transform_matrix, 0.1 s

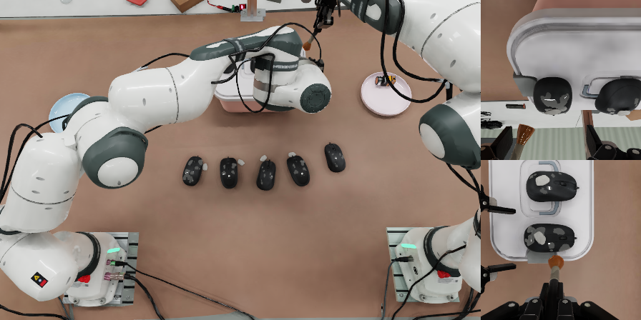R 643 -192 301, -1 9 -100, 100 -3 -2, 14. L 575 -128 232, 76 -2 -64, 3 100 0, 86. Camera -37 31 1053, 32 2 -95, -1 -100 -3
right matrix: 0.034 0.999 -0.012 0.643 0.995 -0.033 0.095 -0.192 0.094 -0.015 -0.995 0.301; gripper: 0.014
left matrix: -0.644 0.031 0.764 0.575 0.019 1.000 -0.024 -0.128 -0.765 0.000 -0.645 0.232; gripper: 0.086

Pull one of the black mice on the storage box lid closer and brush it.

right matrix: 0.035 0.999 -0.011 0.643 0.995 -0.033 0.095 -0.192 0.095 -0.015 -0.995 0.301; gripper: 0.000
left matrix: -0.645 0.033 0.764 0.580 0.019 0.999 -0.027 -0.128 -0.764 -0.002 -0.645 0.221; gripper: 0.087
